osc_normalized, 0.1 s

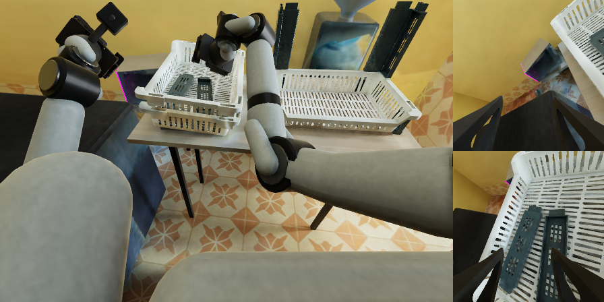R 681 132 181, 65 54 -53, 24 -81 -53, 61. L 603 369 253, 96 13 -26, -12 -63 -77, 66. Base. Camera 64 59 429, 70 1 -71, 0 -100 -1

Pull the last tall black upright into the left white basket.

[-0.006, -0.003, 0.010, 0.000, -0.007, 0.008, -0.39, 0.000, 0.000, 0.000, 0.000, 0.000, 0.000, -0.49, 0.000, 0.000, 0.000]
